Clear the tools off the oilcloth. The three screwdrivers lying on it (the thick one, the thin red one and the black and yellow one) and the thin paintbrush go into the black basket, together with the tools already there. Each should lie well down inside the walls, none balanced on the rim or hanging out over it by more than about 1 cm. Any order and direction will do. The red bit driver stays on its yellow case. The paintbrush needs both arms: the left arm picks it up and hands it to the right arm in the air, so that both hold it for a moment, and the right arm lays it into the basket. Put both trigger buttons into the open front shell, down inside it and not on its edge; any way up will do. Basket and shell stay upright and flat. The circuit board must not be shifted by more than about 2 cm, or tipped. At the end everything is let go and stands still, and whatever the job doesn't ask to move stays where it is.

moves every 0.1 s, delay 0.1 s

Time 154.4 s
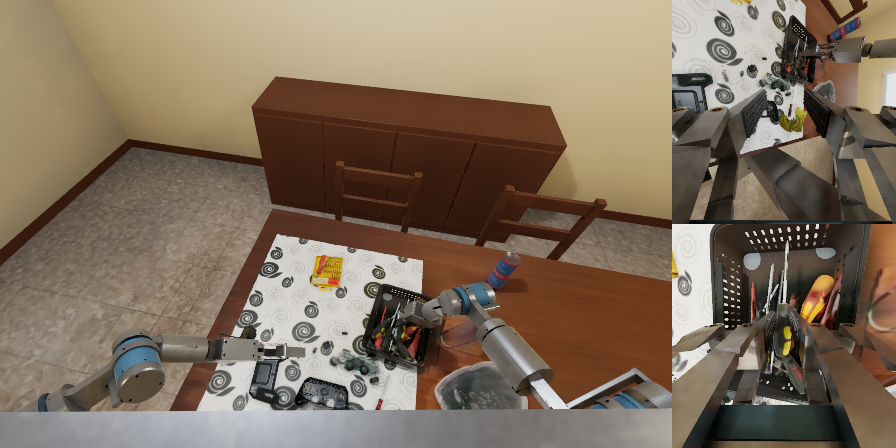C549 R553746362491595531594518472020e590634267 L474697320565573522576437484048e364631241 E500548

R500500500500500500509
hold
hold
hold
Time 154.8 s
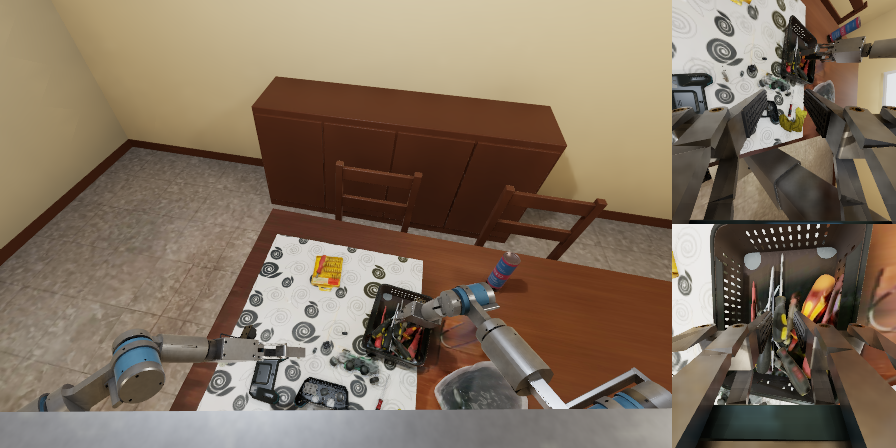C549 R552746362491595531594518472029e591634267 L474697320565573522576437484048e364631240 E500548

R499482496500500500505
R497463493500500500505
R493462483
R490467474
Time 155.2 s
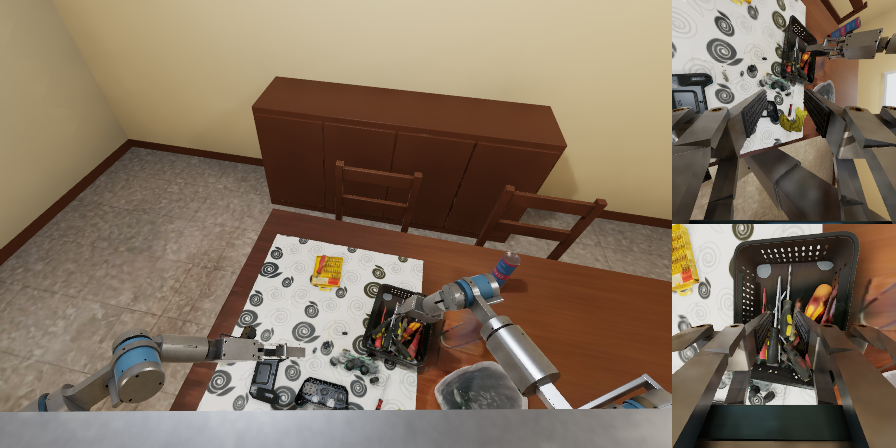C549 R551736361491594531594518473032e593635264 L474697320565573522576437484048e364631241 E500548

R496484482
R500498495
hold
hold
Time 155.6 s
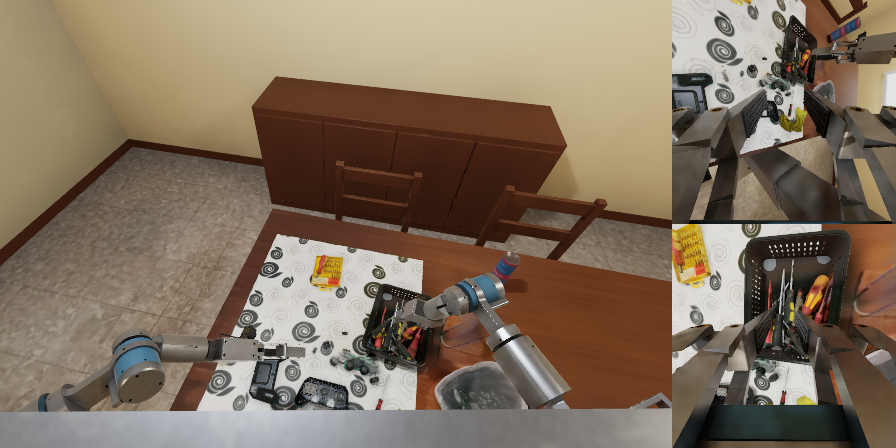C549 R549729355491595531595518473032e594637258 L474697320565573522576437484048e364631241 E500548

hold
R495507487498501499500e495502495
R482522455494504497500e484506482
R468534420491506494500e473508466
R460534400491507492500e465507456
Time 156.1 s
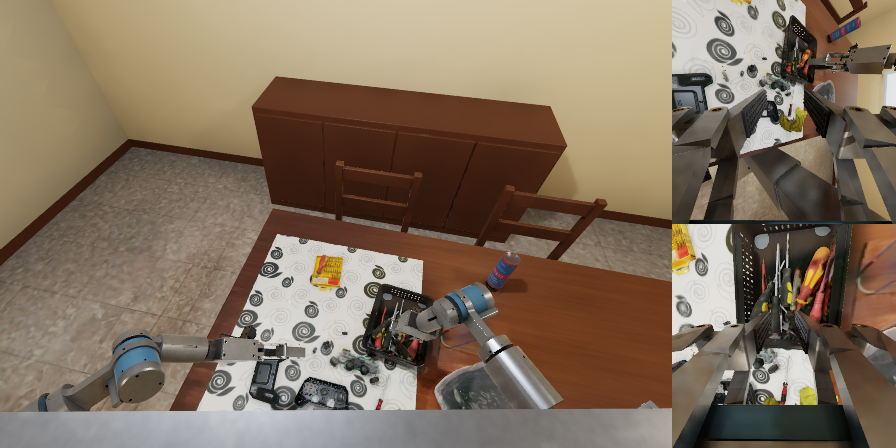C549 R544736342496596526593513467032e590638253 L474697320565573522576437484048e364631240 E500548

R458522401493507493500e464504453
R464510419496506495500e469500459
R477503451498504497500e480498474
R491501481e491499491
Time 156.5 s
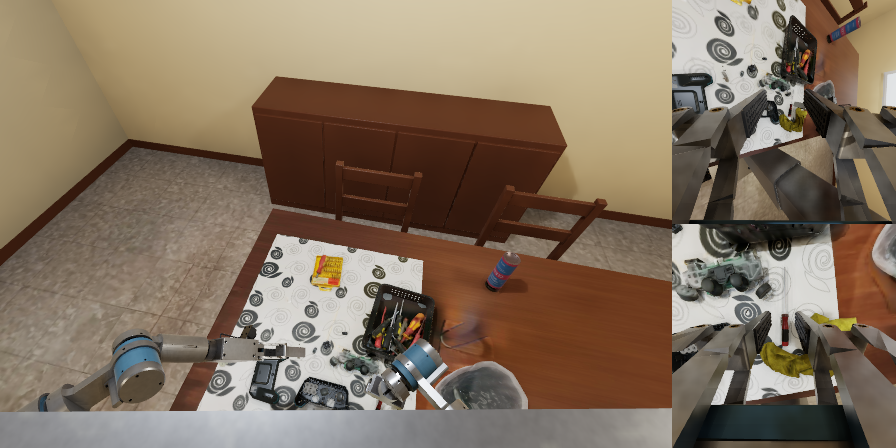C549 R529745304507598516590501456032e577639236 L474697320565573522576437484048e364631241 E500548

R498500497
hold
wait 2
R500504500
R500508501
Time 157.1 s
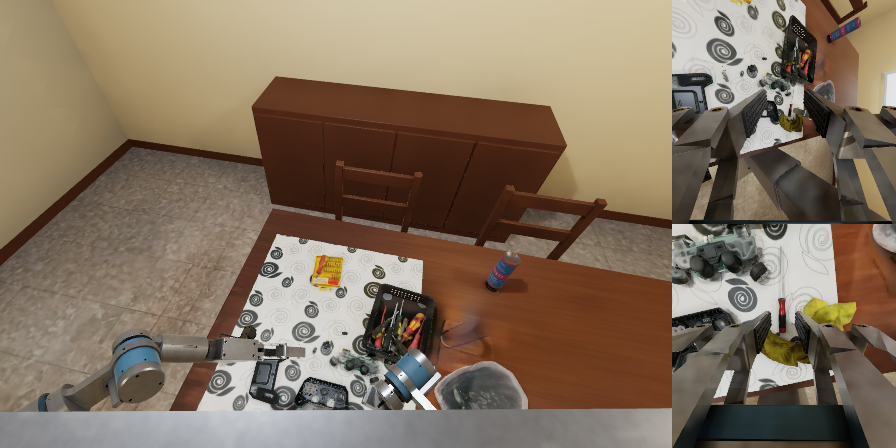C549 R527745300507599516590500456032e575639234 L474697320565573522576437484048e364631240 E500548

R500509501
R500509501
R499509501500499500500
R499509501
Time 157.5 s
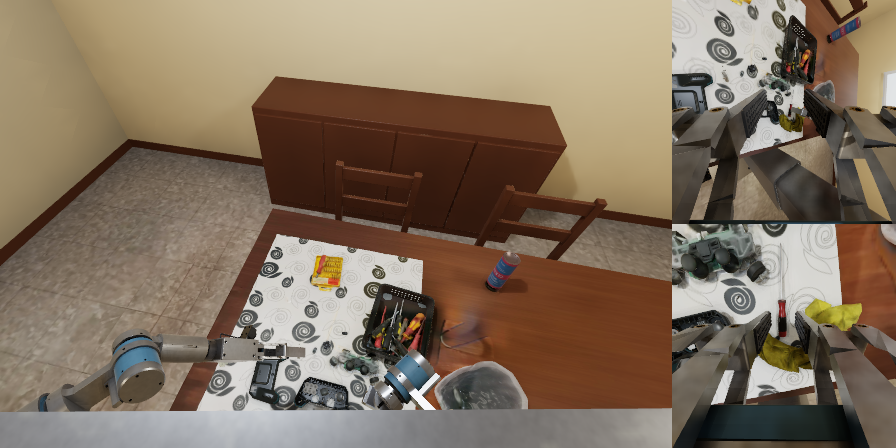C549 R528749301508598516590500456032e575639235 L474697320565573522576437484048e364631240 E500548

R499509501
R499506501
R499506501
R500508500
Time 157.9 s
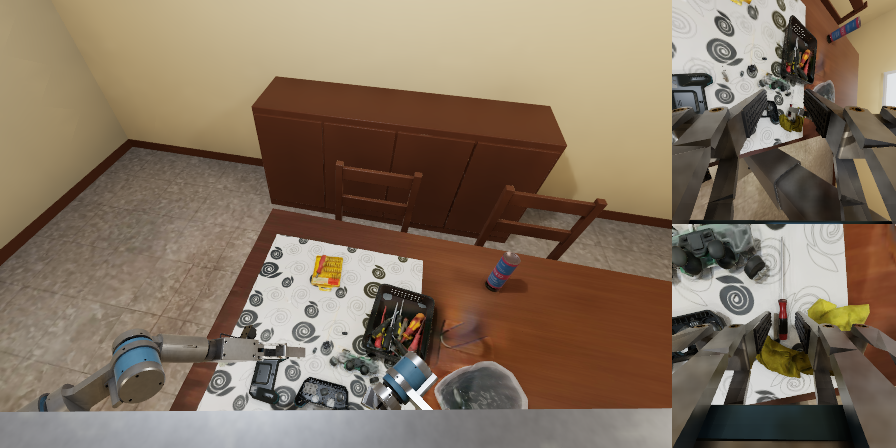C549 R528753302508598516590500457032e575639236 L474697320565573522576437484048e364631240 E500548

R500506500e503500507
R499503500e503501507
R500502501
R500503500
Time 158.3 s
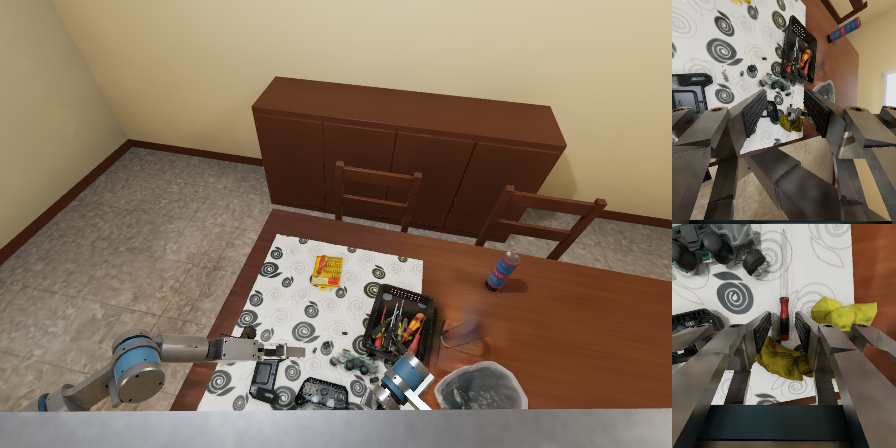C549 R527755301507598516590500457032e575639238 L474697320565573522576437484048e364631240 E500548

R500503500
R500502500
R499501500
R499502500
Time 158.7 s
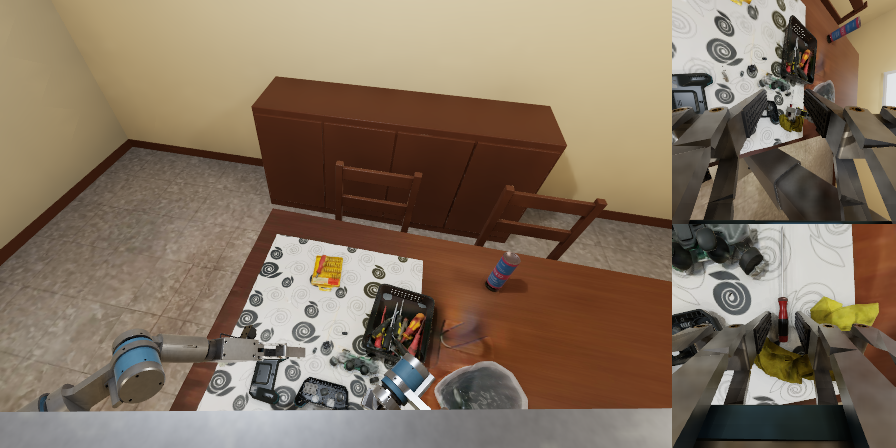C549 R528756301508598516590500457032e575639238 L474697320565573522576437484048e364631240 E500548

R500502500
R500502500
hold
R499501501
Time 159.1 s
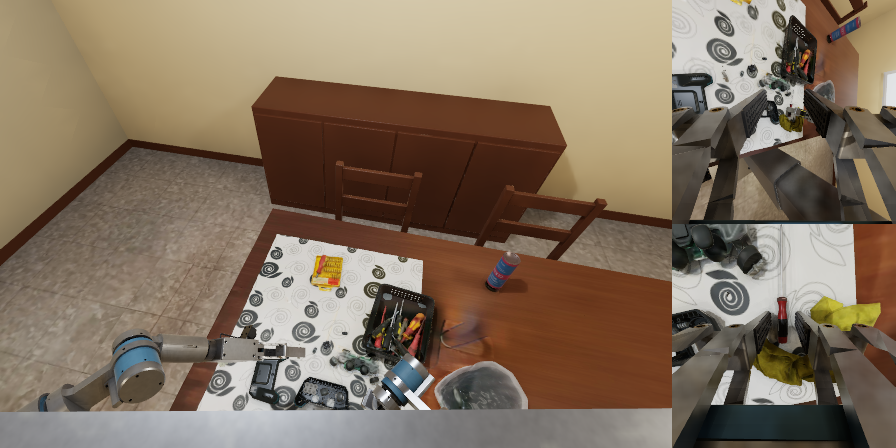C549 R528757301508598516590500457032e575639238 L474697320565573522576437484048e364631241 E500548

R499502500
R499502500
R500500500
R500500500
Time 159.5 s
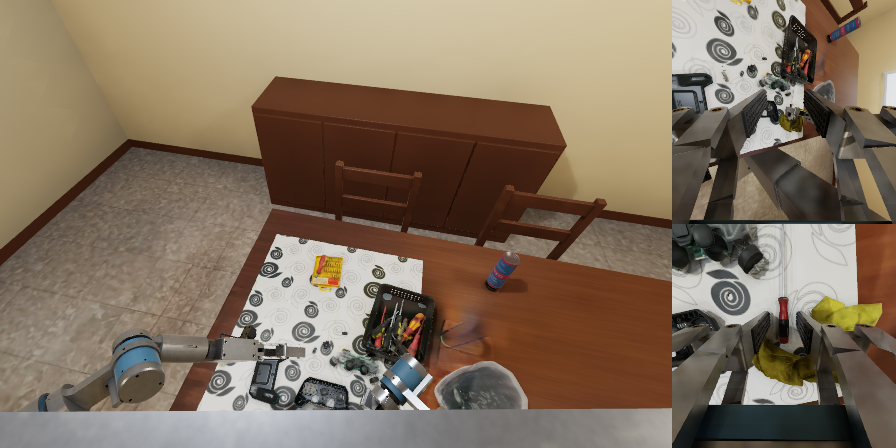C549 R527757302508598516590500457036e574639239 L474697320565573522576437484048e364631241 E500548

R500500500
R500498500
R499498499
hold
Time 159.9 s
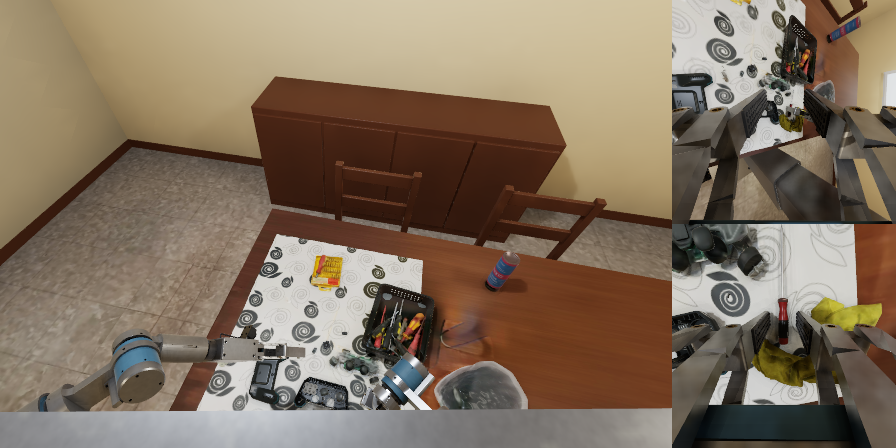C549 R528757302507598516590500456035e575639239 L474697320565573522576437484048e364631240 E500548

R500499500
R500498500
R500499500500500500465
R500500500500500500465
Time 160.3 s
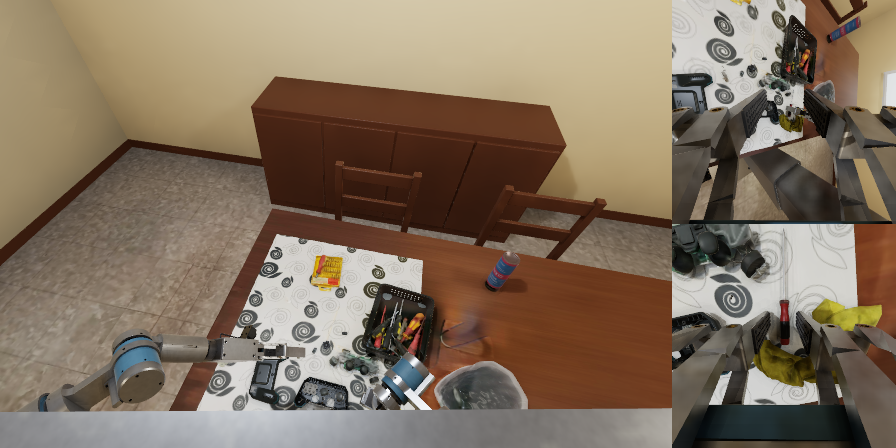C549 R527756302507598517590501456028e575639239 L474697320565573522576437484048e364631240 E500548

R500500500500500500479
R500500500500500500494
R500500500500500500489
R500500500500500500487
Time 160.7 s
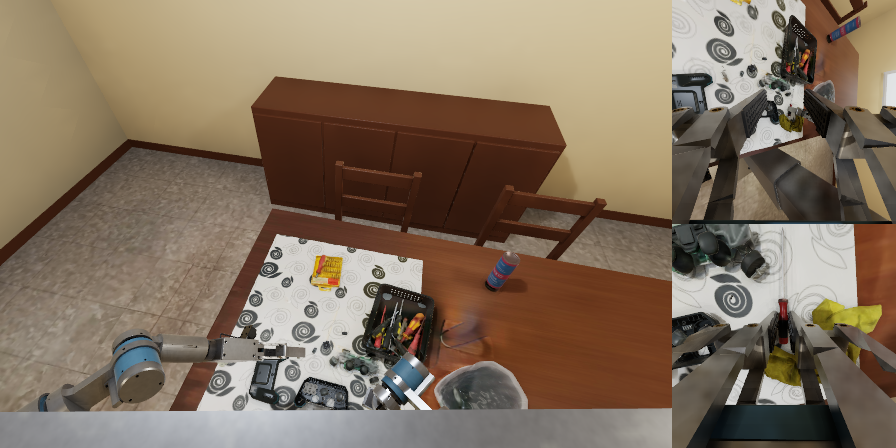C549 R527756302507598517590501456013e575639238 L474697320565573522576437484048e364631240 E500548

R500500500500500500487
R500499500500500500487
R500480500
R500462500
R502458505
R504459509
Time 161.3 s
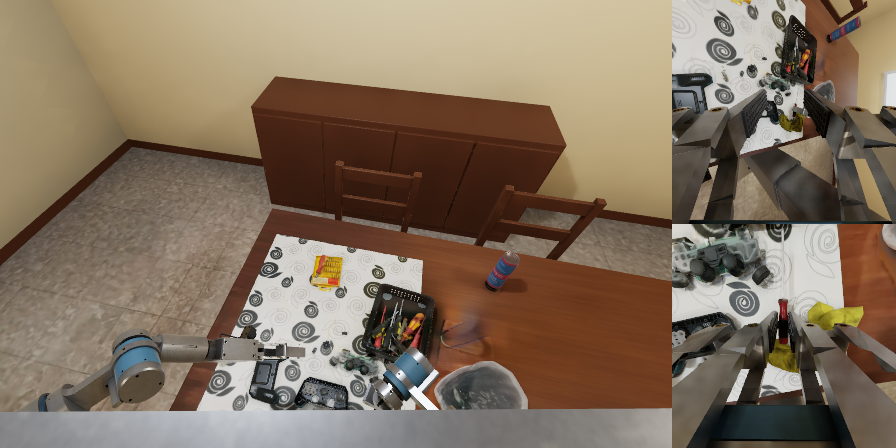C549 R527746303507598517590501457013e577639237 L474697320565573522576437484048e364631241 E500548

R507463518
R509466525
R506482516
R501495505
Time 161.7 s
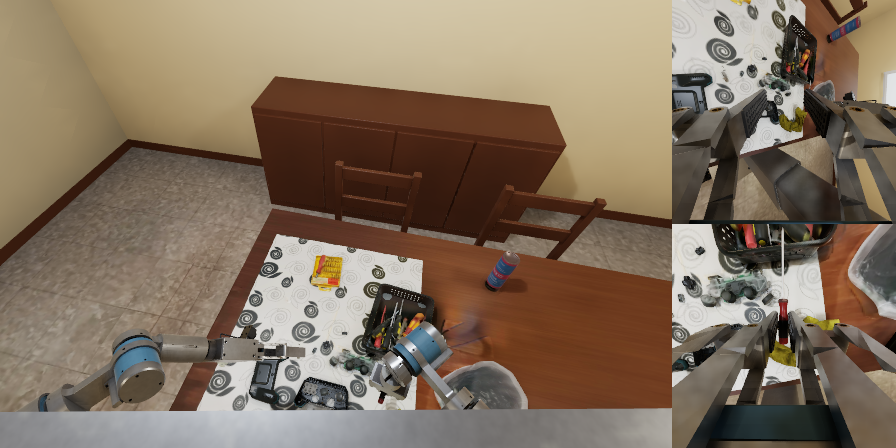C549 R530731310507598517590501456013e578640239 L474697320565573522576437484048e364631241 E500548

hold
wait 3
R502505510500498500490e501500507
R508515535501495502490e508499522
R517522566504494505490e516496536
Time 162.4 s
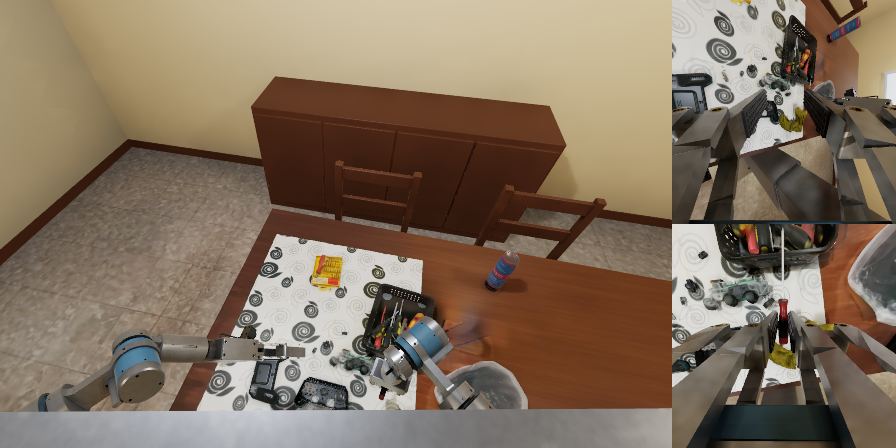C549 R531733313506599516591501459013e580639243 L474697320565573522576437484048e364631241 E500548

R527519590507495507490e521493546
R533510597509498508490e521489547
R533500588509500507490e518488540
R524496558507501504490e511491526
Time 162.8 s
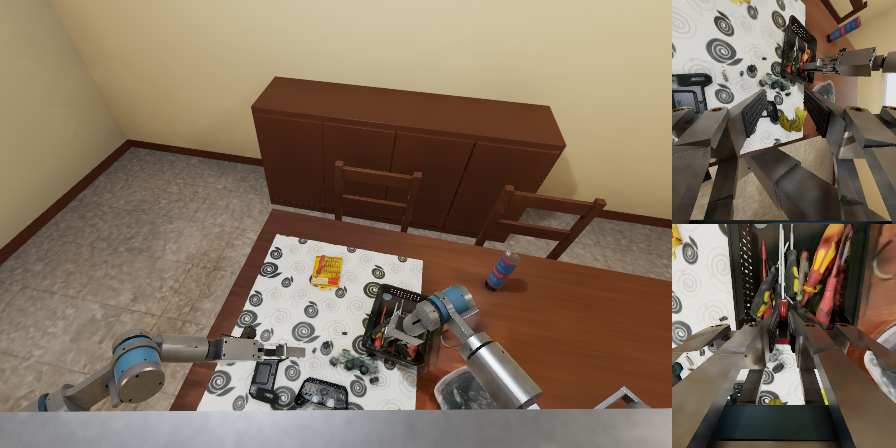C549 R543739349495596526593514466013e587636260 L474697320565573522576437484048e364631241 E500548

R510497523503501501490e505496510
R501499504
hold
hold
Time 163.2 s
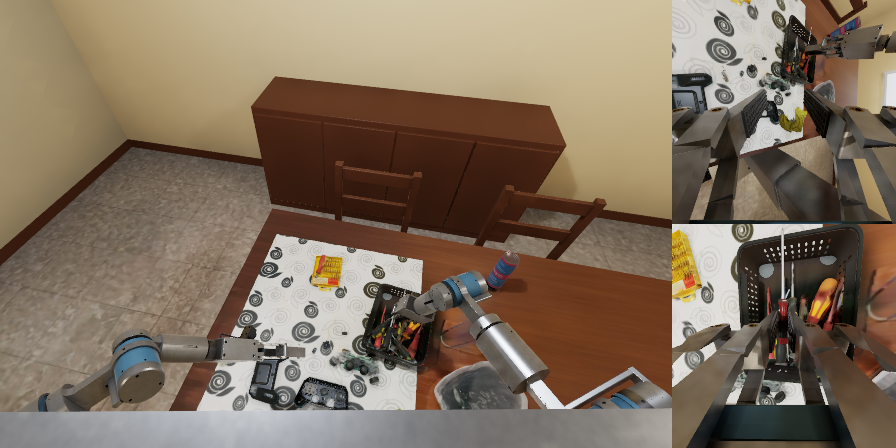C549 R547737362493595532592518466013e590634266 L474697320565573522576437484048e364631241 E500548

hold
R500506498
R500511495
R500512495500501501490
R500508496
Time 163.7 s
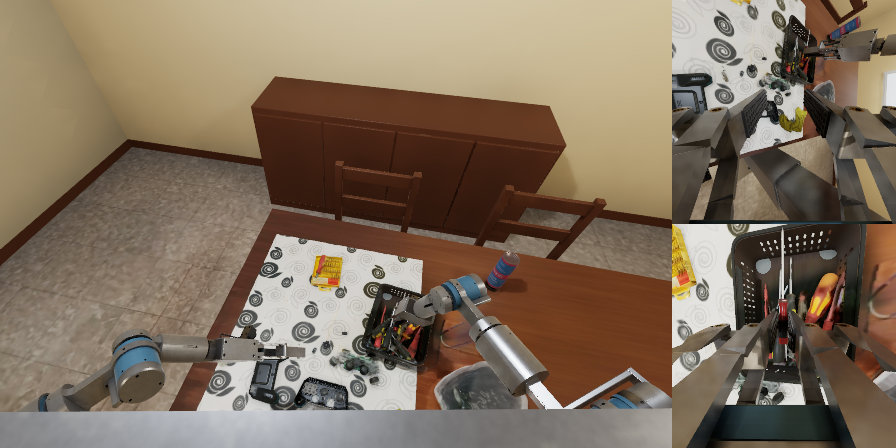C549 R548740360493595531592518466013e589634266 L474697320565573522576437484048e364631241 E500548

R500508498
R499511500
R499509501
R500506501
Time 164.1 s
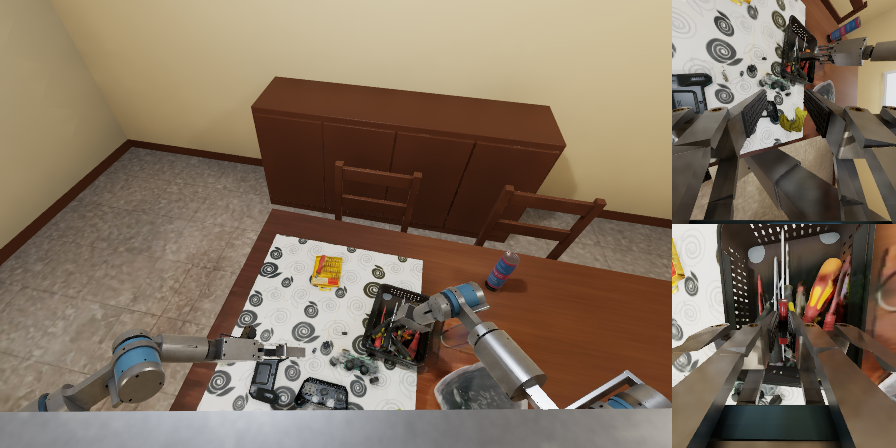C549 R547745358493595531592518465013e589634265 L474697320565573522576437484048e364631241 E500548

R500503500500500500514
R499500500500500500511
R499500500500500500509
hold
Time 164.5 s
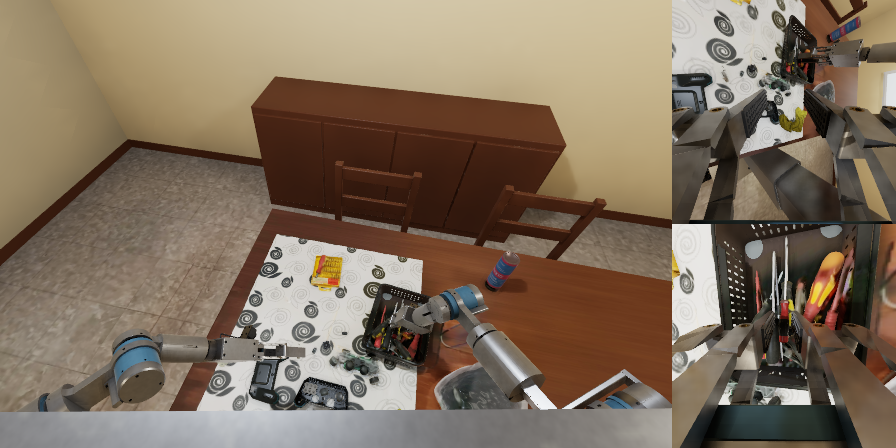C549 R547747358493595530592518465023e588634265 L474697320565573522576437484048e364631241 E500548

hold
hold
R500478498500500500537
R500456496500500500537
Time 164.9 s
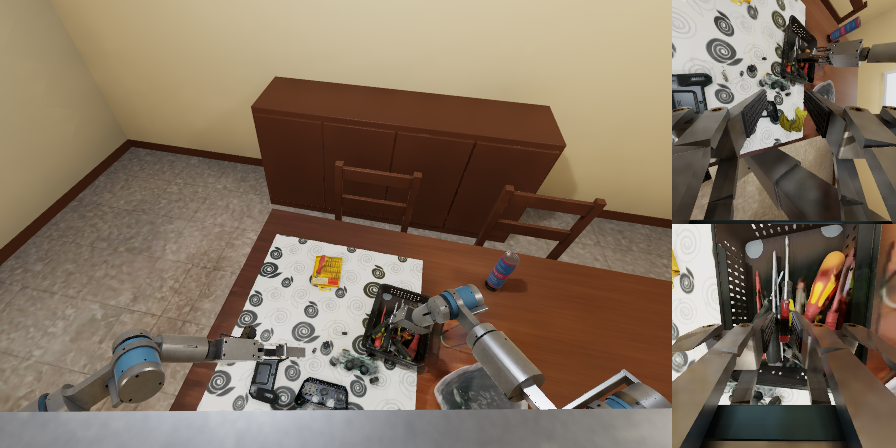C549 R547745358493595530592518465029e589635265 L474697320565573522576437484048e364631240 E500548

R499452490500500500524
R498454484500500499506
R499475490
R501495498
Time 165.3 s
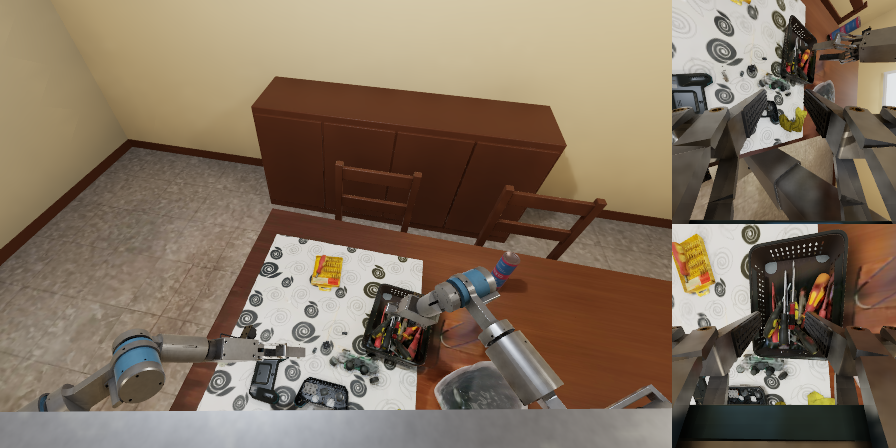C549 R545725355493595531592518466058e593636261 L474697320565573522576437484048e364631241 E500548

hold
hold
hold
hold
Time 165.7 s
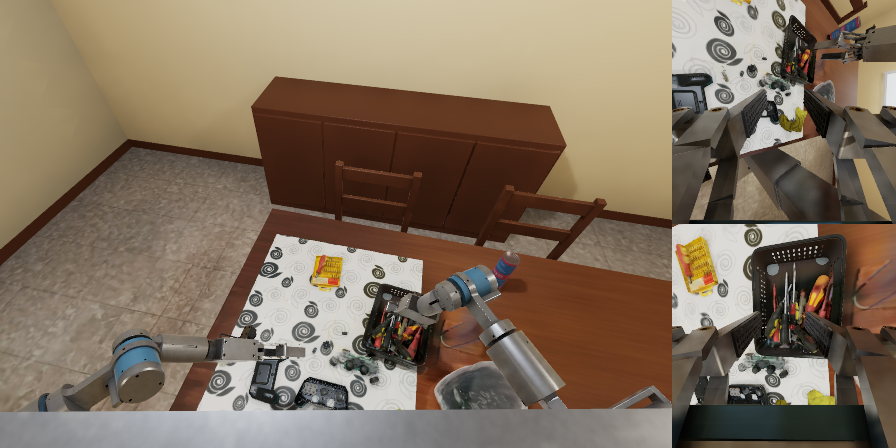C549 R545724355493595532592518466058e593636260 L474697320565573522576437484048e364631241 E500548

hold
hold
hold
hold
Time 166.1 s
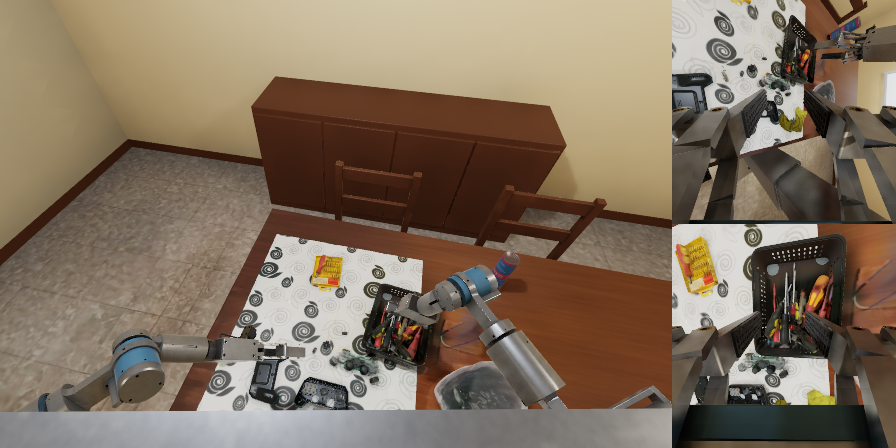C549 R545724355493595532592518466058e593636260 L474697320565573522576437484048e364631241 E500548

hold
hold
hold
hold
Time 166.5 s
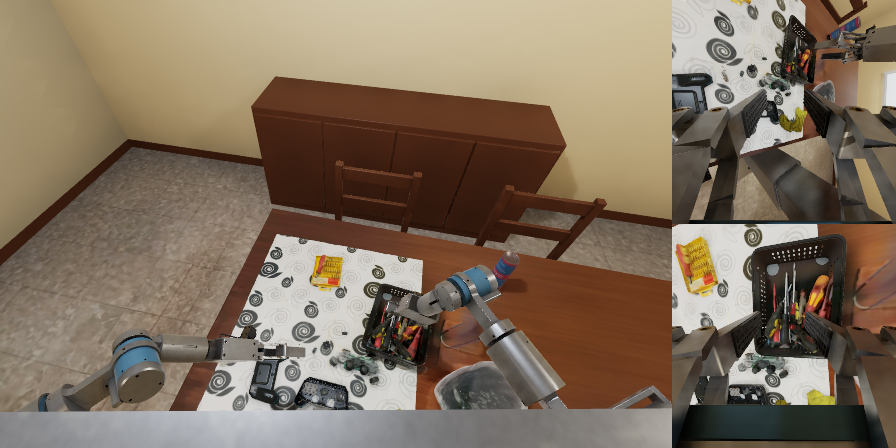C549 R545724355493595532592518466058e593636260 L474697320565573522576437484048e364631241 E500548

done
